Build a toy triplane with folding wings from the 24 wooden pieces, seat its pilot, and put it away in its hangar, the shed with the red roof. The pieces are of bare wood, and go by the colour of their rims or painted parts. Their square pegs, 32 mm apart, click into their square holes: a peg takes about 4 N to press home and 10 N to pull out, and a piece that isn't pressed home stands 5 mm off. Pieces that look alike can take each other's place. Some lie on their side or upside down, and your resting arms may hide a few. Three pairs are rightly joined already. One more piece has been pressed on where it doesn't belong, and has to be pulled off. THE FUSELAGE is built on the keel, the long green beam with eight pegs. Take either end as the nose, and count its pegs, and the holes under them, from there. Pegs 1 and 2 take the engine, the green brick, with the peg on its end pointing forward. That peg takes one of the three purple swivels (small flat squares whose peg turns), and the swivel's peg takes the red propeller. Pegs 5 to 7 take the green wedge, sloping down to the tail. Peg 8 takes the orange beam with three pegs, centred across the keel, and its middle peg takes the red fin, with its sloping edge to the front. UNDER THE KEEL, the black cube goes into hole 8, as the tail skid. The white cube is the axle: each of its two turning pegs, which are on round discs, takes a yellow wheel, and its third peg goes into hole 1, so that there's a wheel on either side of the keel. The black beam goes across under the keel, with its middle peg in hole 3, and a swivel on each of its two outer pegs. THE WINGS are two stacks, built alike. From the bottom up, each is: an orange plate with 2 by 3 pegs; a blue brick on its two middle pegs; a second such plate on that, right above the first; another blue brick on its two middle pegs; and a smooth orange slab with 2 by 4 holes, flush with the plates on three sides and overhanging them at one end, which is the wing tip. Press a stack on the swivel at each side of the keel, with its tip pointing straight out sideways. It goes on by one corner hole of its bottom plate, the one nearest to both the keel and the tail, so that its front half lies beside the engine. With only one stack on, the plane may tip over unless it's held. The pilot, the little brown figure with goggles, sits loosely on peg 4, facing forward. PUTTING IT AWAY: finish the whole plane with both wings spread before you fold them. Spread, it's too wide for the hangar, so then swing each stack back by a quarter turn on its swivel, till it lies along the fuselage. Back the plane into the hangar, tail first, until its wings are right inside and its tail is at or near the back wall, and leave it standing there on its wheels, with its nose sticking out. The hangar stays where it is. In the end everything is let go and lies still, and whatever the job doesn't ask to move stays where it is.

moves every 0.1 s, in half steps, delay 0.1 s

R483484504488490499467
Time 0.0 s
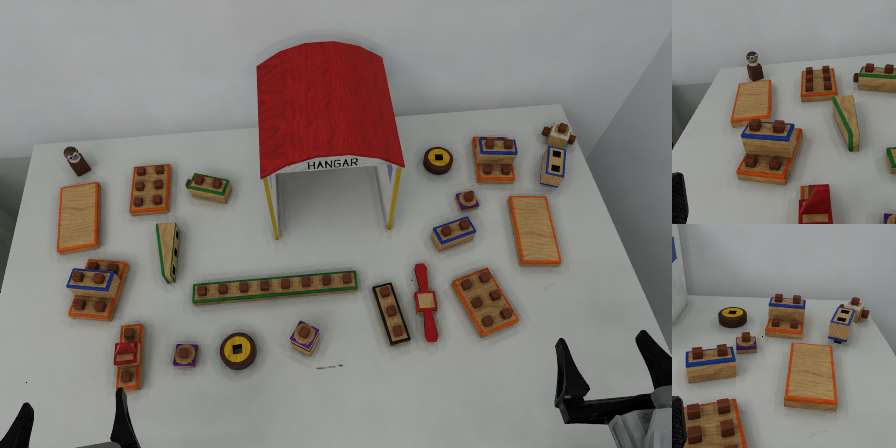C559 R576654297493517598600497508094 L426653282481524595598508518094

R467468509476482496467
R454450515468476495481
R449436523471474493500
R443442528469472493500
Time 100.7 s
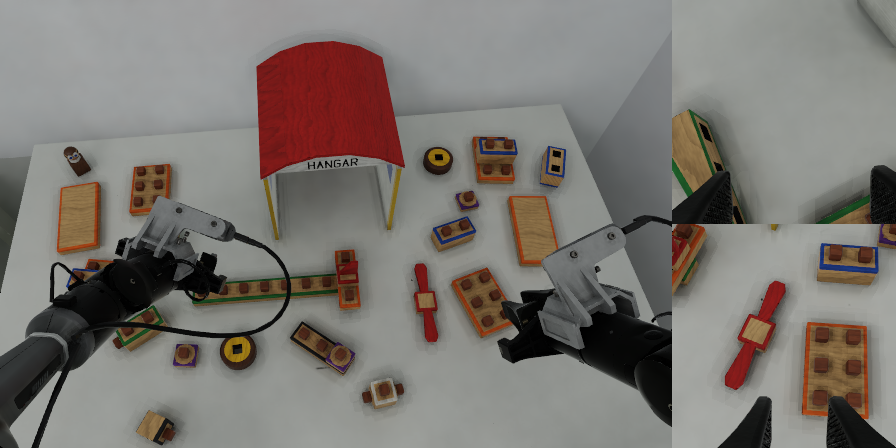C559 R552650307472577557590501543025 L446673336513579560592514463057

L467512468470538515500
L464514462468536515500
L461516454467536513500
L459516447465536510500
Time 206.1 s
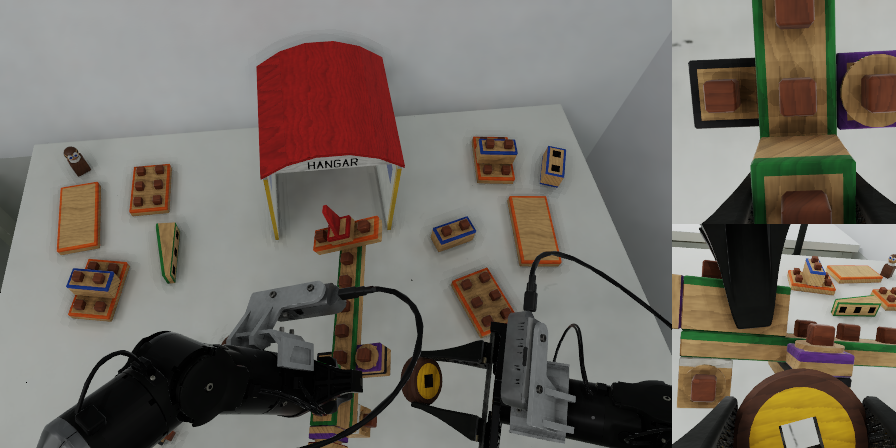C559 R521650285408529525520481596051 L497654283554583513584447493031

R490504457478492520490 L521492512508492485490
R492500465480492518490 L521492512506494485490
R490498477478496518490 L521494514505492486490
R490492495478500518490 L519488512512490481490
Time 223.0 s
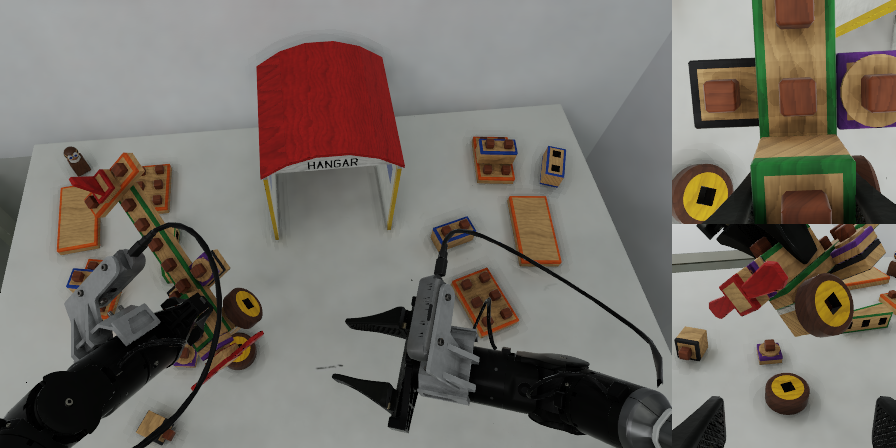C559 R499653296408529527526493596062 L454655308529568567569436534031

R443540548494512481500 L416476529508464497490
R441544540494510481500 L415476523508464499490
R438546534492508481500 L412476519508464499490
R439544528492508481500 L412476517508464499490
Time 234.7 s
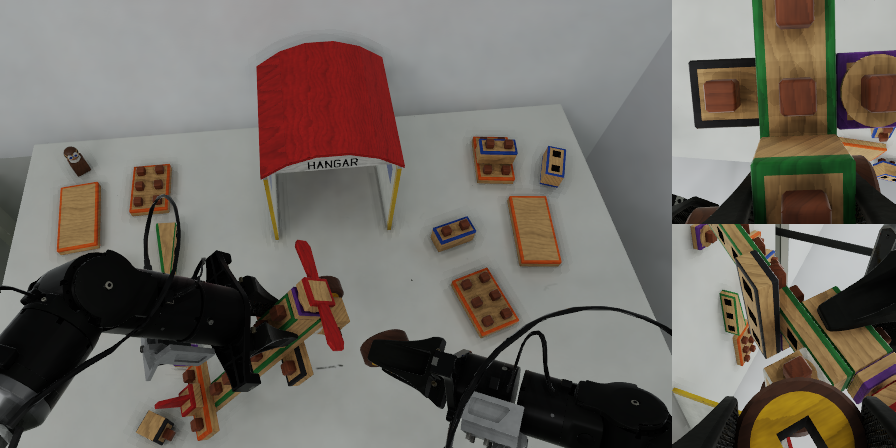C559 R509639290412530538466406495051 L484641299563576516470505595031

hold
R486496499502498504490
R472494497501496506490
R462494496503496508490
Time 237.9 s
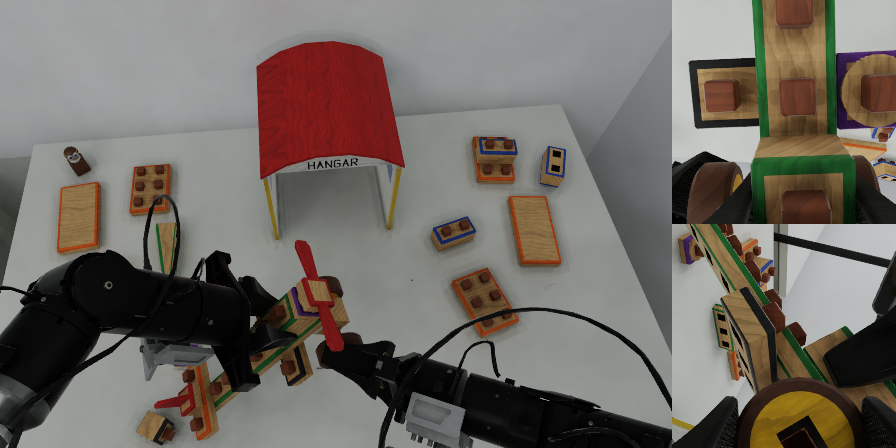C559 R497643290412529538466406494051 L484641299563576516470505595031

R495502506
R495502508
R495504508
R497508510
R497510510
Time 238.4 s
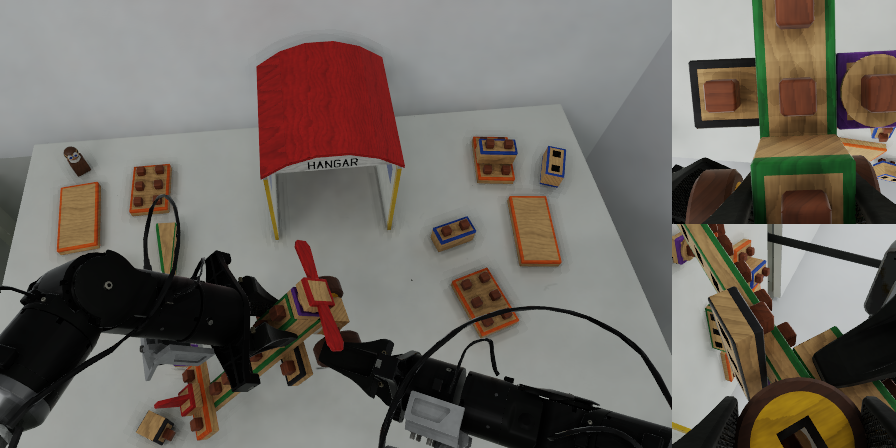C559 R497641291412528538467406493051 L484641299563576516470505595031

R497510512
R497510512
R499510510
R499510508
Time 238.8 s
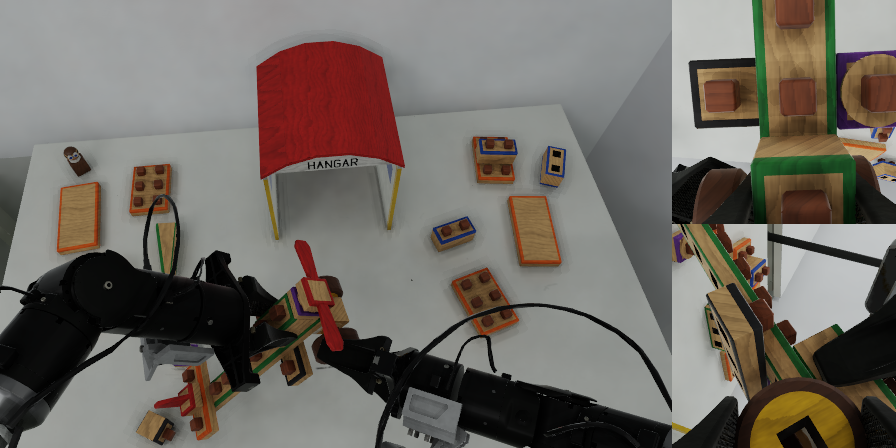C559 R496641291412528538467406493051 L484641299563576516470505595031

R499510508
R499510508
R499510508
R501510506
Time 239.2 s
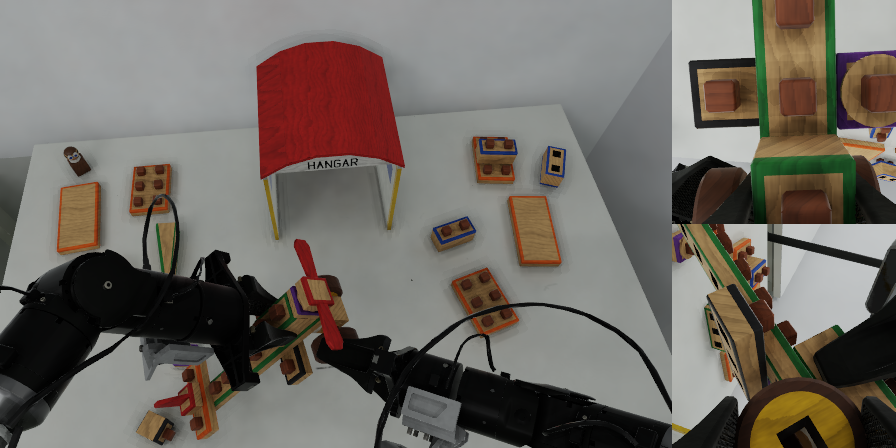C559 R496642292412528538467406493051 L484641299563576516470504595031

R502508504
R502504504
R502504502
hold
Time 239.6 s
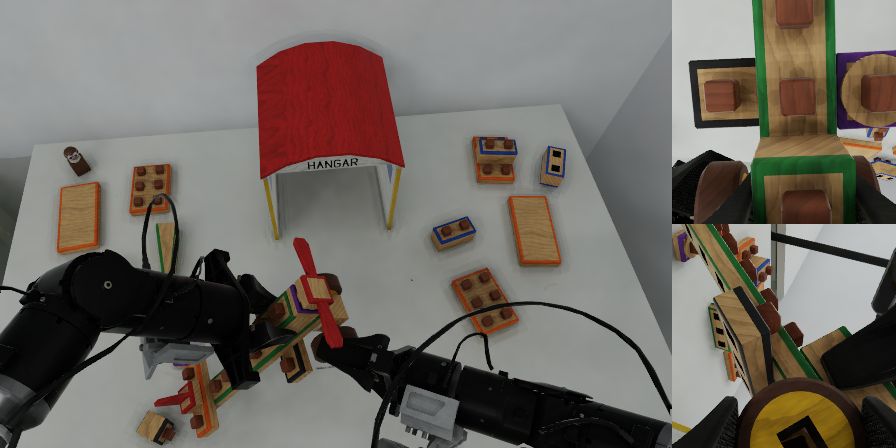C559 R496642292412529538467406494051 L484641300562576517469504595031

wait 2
R502502500
R504504502
R506506503
R506506503
R506506501
R506506501
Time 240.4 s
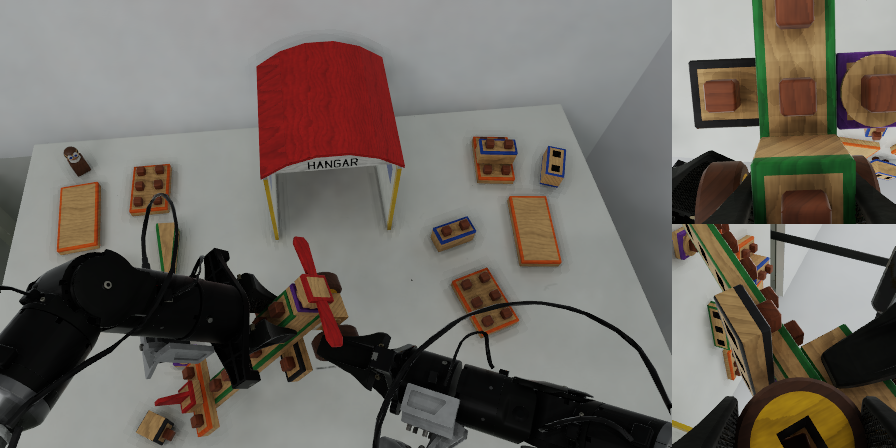C559 R496642293412528538467406493051 L484641300562576517469504595031

R506508501
R506508501
R504504500
R500502498
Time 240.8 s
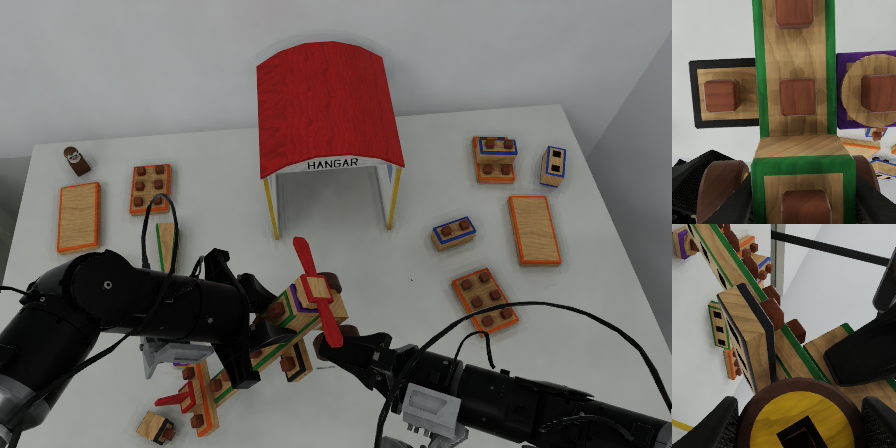C559 R497643293412528538467406493051 L484641300563576517469504595031

hold
L497500506
L497500506
L497500506
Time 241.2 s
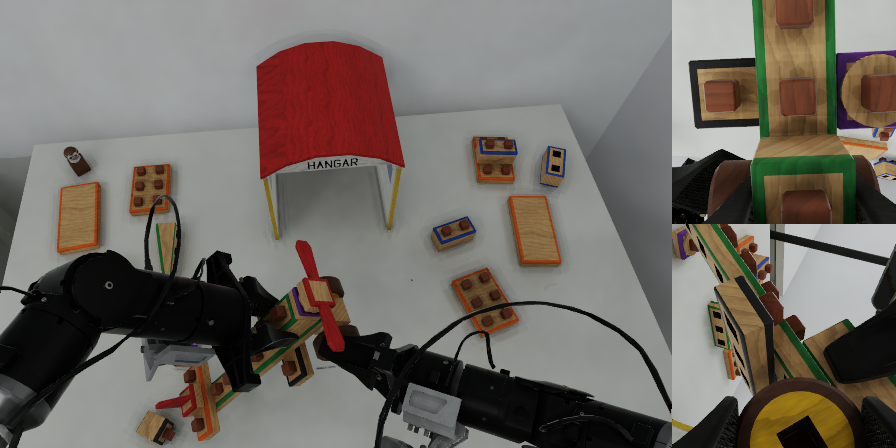C559 R497643293412528538467406494051 L484641299563576516470505595031

L498500504
L498500504
L498500504
L498500504
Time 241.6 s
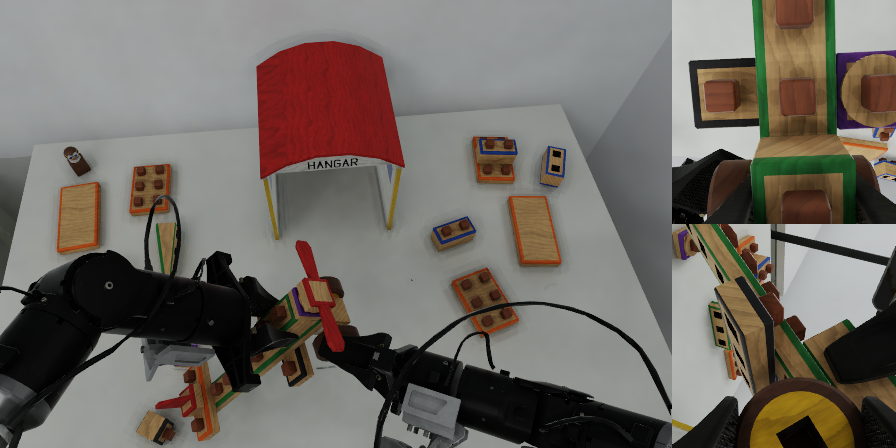C559 R497643293412528538467406494051 L484641299563576515470505595031

L498500504
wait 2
R499500506
R499500512
R498498518502500500490
R498498522
R498500522
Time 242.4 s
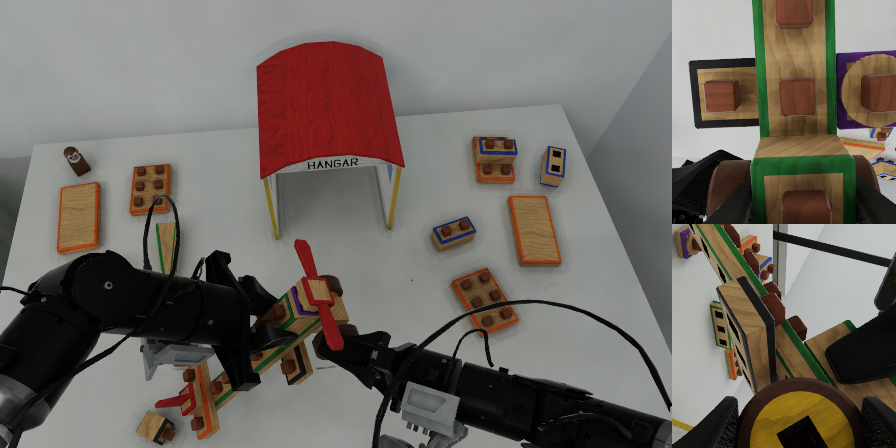C559 R496643293412529538466406493051 L484641300563576517470504595031

R498500522
R499498524502502502490 L503500494
R499498526 L503500494
R499498528 L503500492
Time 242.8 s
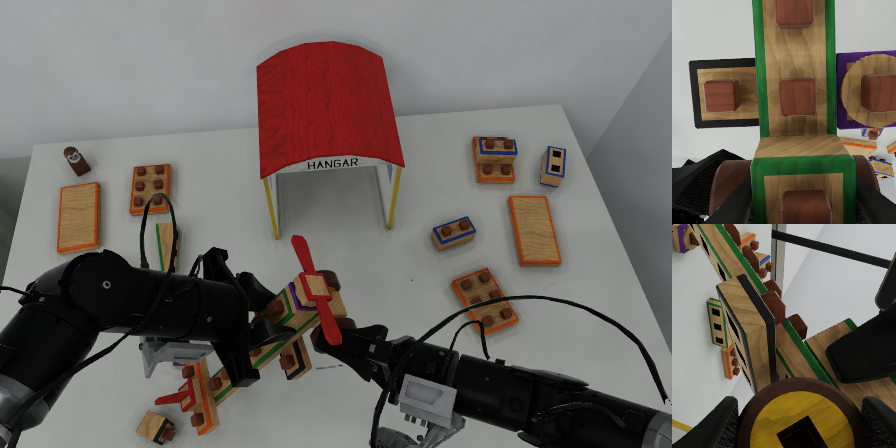C559 R496643295412528537466406491051 L484641301562576518468503595031

R499498530500502502490 L503500490
R501496532 L505500490
R500496534502502502490 L503500492
R503496530 L505500490
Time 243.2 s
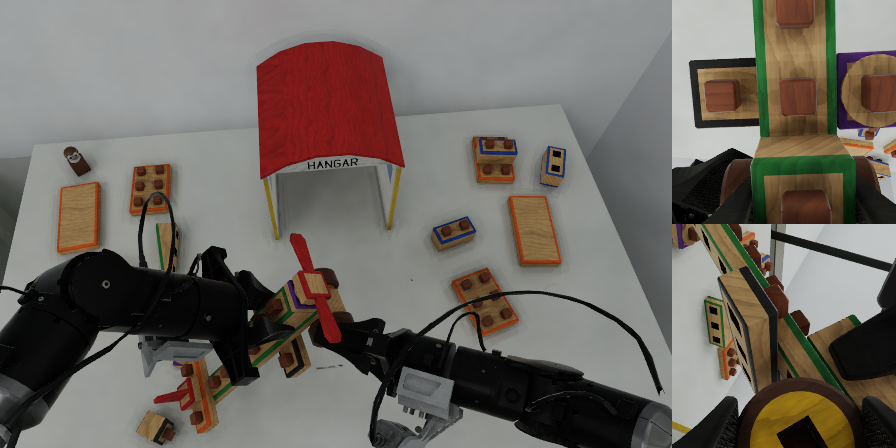C559 R495643297411528536466407489051 L483641301562576519467503595031

R503494532 L505502488496506500490
R504494537500506504490 L507502487496506500490
R504494535500506504490 L508502485496506500490
R504494537500506504490 L508504483494506499490
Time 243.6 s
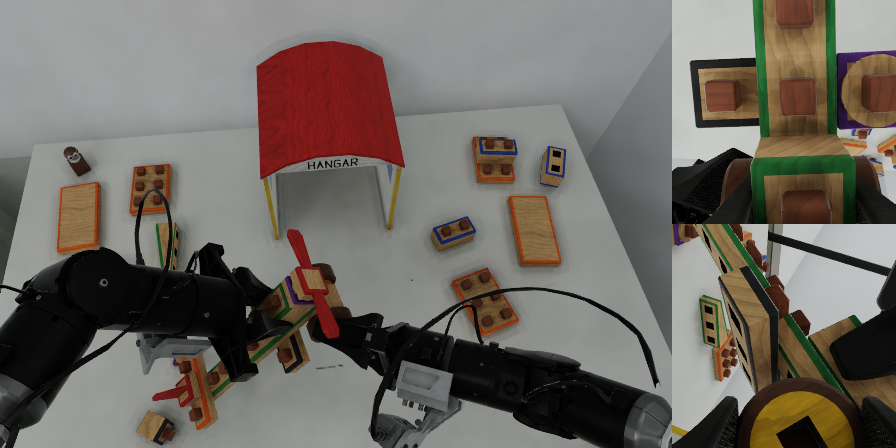C559 R495643298410527534467407487051 L483641302562576521466502594031

R504494541500508504490 L510504481494508499490
R504494539498508504490 L510504479494508499490
R506492541500510504490 L512504477494508499490
R505492545500510502490 L513504475492510499490
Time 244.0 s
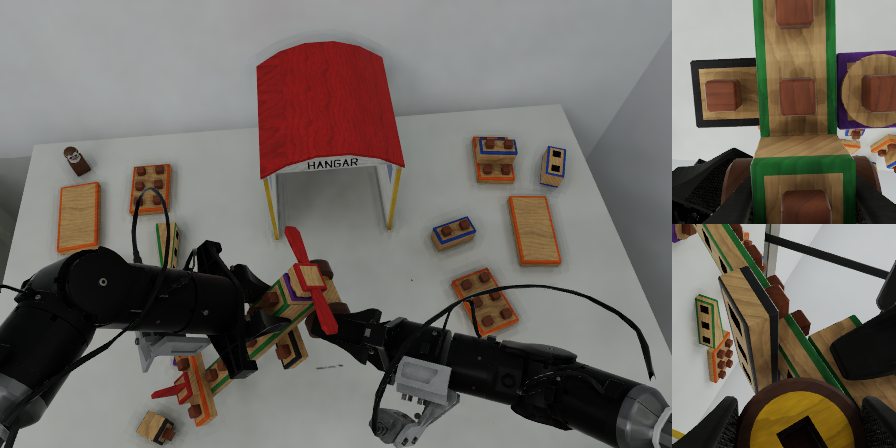C559 R494643299409526533467407485051 L482641303561576522465501594031

R506492543500510502490 L513504473492510499490
R500500500500500500490 L513504471492510499490
R500500500500500500490 L515506469490512499490
R502500504 L515504469490512497490
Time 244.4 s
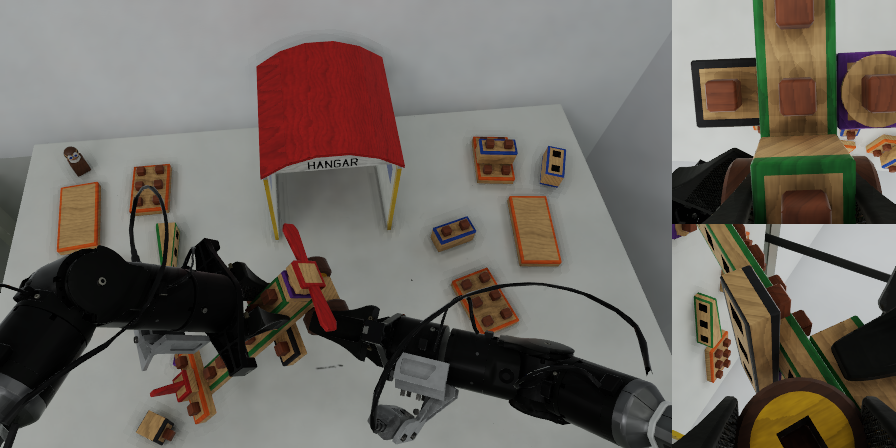C559 R494643300409527532467407483051 L482641304560576523465500594031

R501496508 L517502474492510497490
R504498500498504502490 L517502474494510497490
R505498492496506502490 L517502474494510497490
R505500488494506501490 L517502474492510497490
R505500492496506502490 L516502478494508497490
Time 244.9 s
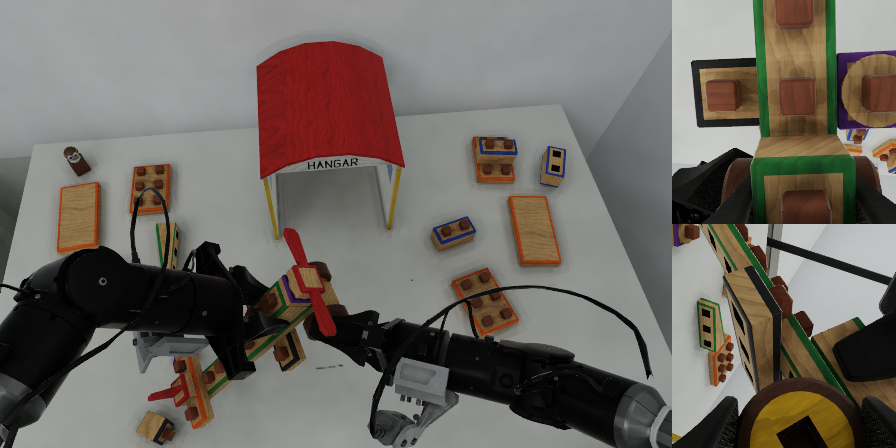C559 R494643298409527532467407485051 L482641302560577521466502594031

R505500492496506502490 L514500483496506498490
R505500490496506500490 L513500487498506496490
R505500486496504500490 L511500489498506496490
R505500488 L511500491
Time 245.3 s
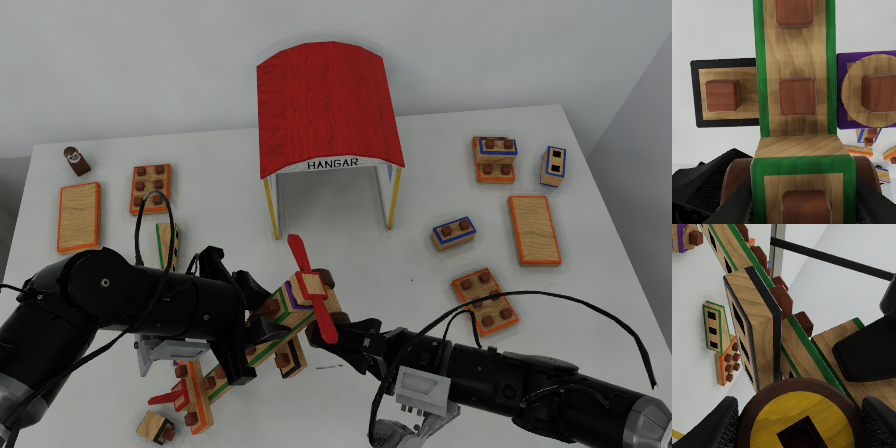C559 R495644296410528534466407488051 L482641301561577518468503595031

R505500492 L509498495
L506498497
L504498498
L504498500
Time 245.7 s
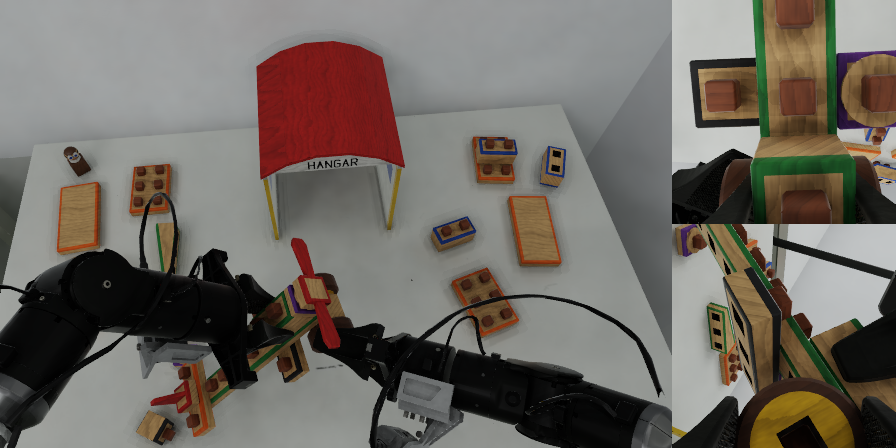C559 R495644295411529534466407489051 L483642300562577517470504595031

hold
L502498500
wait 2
R500498500500502502514 L502498500
R500498500500502502512 L502498500
R500498500500500502510 L502498500
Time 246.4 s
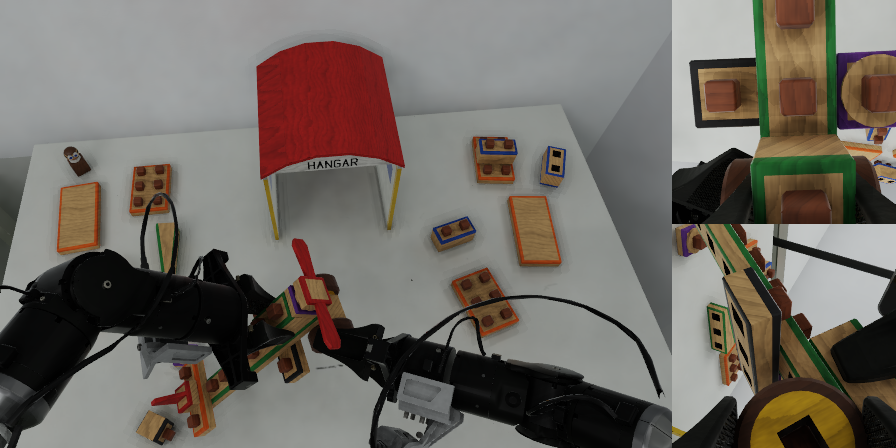C559 R495644295411529535466407489057 L484641299563577515472504596031

L491500513502492502490
L490500515502492502490
L491500513502492502490
L491502513507500507490
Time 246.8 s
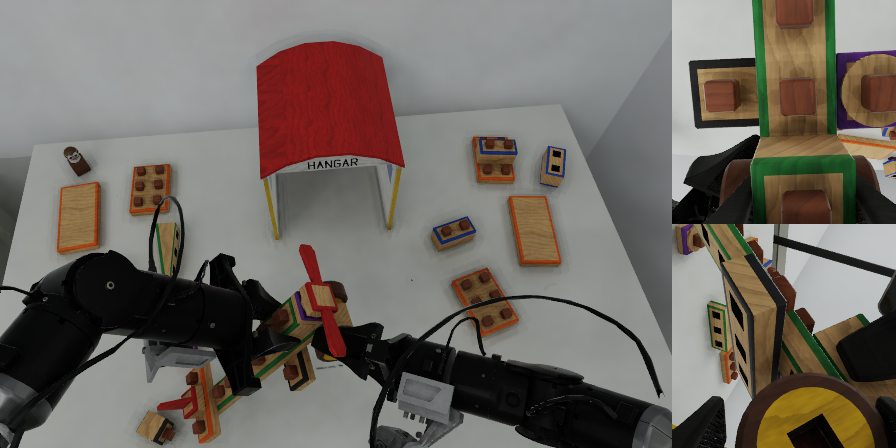C559 R495644295411529535466407489062 L485641298564576513473506596031

L491506511511508511490
R515494490 L493506507515514514490
R532490481 L497506506517518514490
R544484479 L500510504520526516490
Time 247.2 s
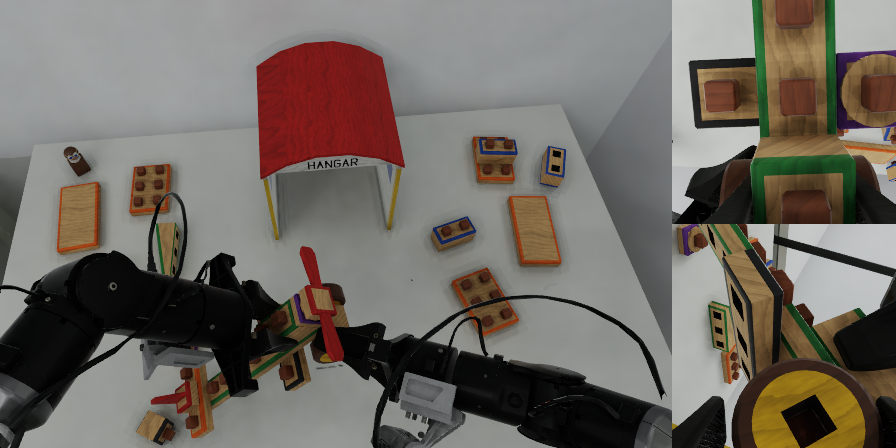C559 R497644295411529535466406490062 L484642298561578513476502597031

R547484477 L502514504522530518490
R544488479 L502518504524536523490
R546490481 L500520504524536525490
R548496483499502494500 L498522504526538525490
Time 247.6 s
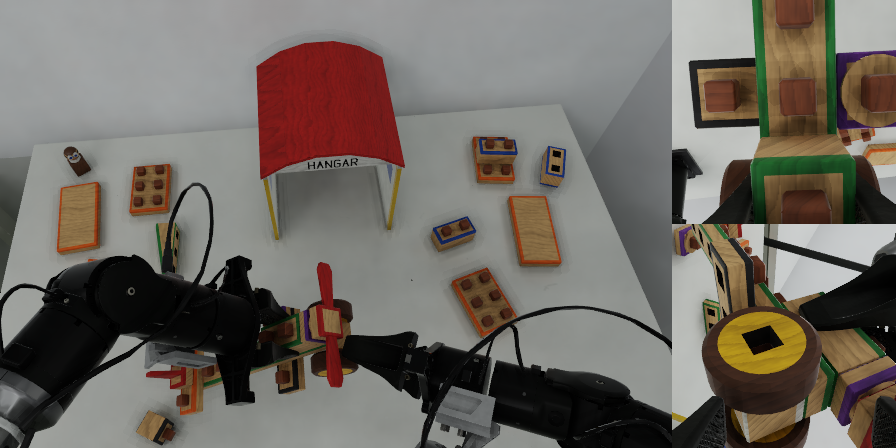C559 R504639291410526534468406488062 L485644296557582510494492599031

R550500483499502492500 L498524504524538525490
R533504489497502494500 L496526504524540525490
R518508498496502496500 L494528503524540525490
R508508505496504498500 L492528503524540525490
